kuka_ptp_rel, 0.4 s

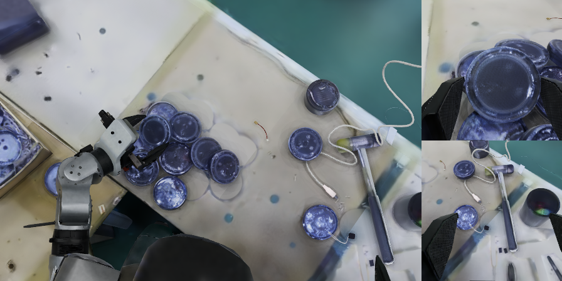R joints 25 -40 -72 -45 31 70 69, 165 -281 189, 76 31 -57, 36 -93 -3, 82. L joints 5 15 20 -19 2 26 -55, 265 167 42, 74 -50 -44, -54 -84 4, 64. Camera 91 1 973, 20 6 -98, 30 -95 0

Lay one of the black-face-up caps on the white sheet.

L: PTP_REL {A1 -0.93, A2 2.21, A3 1.80, A4 -9.39, A5 -0.82, A6 11.85, A7 -1.18}
L: GRIP(40.1)
